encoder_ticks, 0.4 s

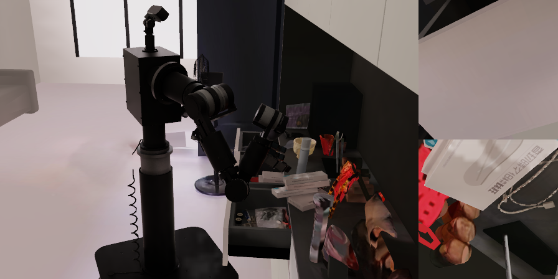R joints 93 -46 -48 -126 -82 -108 87, 413 -420 139, 75 -48 -47, -54 -84 0, 114, tips -110 -41 144, -161 -173 130, -134 -193 129, -108 -212 122. L joints -76 -66 -141 87 -68 -110 -1, 484 415 -83, 91 29 -30, 29 -96 -4, 114, tips -112 41 144, -161 174 130, -135 196 130, -109 215 121. Torso joints 71. Base. Camera -486 -1760 821, 36 87 -34, 92 -39 0
3111,1528,1502,610,1117,823,3032,114,-110,-41,144,-161,-173,130,-134,-193,129,-108,-212,122,1187,1298,440,3038,1270,799,2037,114,-112,41,144,-161,174,130,-135,196,130,-109,215,121,71,0,0,2048

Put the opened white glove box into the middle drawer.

3102,1517,1491,647,1080,827,2973,114,-110,-42,144,-161,-172,130,-134,-193,129,-108,-212,122,1187,1298,440,3038,1270,799,2037,114,-112,41,144,-161,174,130,-135,196,130,-109,215,122,71,0,0,2048
